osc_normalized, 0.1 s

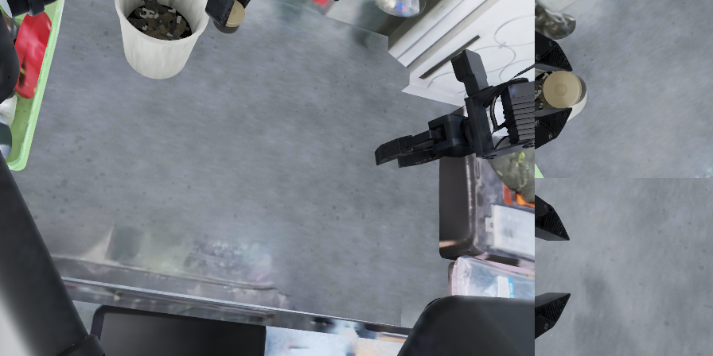R 428 -206 73, -6 30 -95, 20 -93 -30, 59. L 536 155 222, -1 0 -100, -85 52 1, 42. Camera 109 226 780, 30 -26 -92, 11 -95 30

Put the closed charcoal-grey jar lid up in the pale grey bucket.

[0.000, 0.000, 0.000, 0.000, 0.000, 0.000, -0.15, 0.035, 0.084, -0.011, 0.000, 0.000, -0.043, 1.00]
